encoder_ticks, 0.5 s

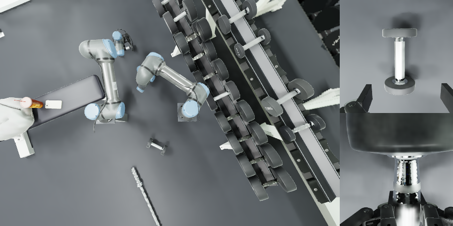R joints -34 -175 -82 -13 90 123, 452 82 51, 0 1 -100, -93 -37 0, 30. L joints -87 -159 -80 -11 96 71, 781 284 258, 32 13 -94, -87 -35 -34, 87. Camera -127 -185 1708, 10 -1 -99, -3 -100 1
1657,52,1116,1905,3071,3447,30,1054,234,1138,1919,3143,2854,87

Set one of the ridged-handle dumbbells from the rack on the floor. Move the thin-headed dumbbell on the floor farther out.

1656,52,1112,1915,3076,3445,69,1054,234,1137,1919,3143,2854,88
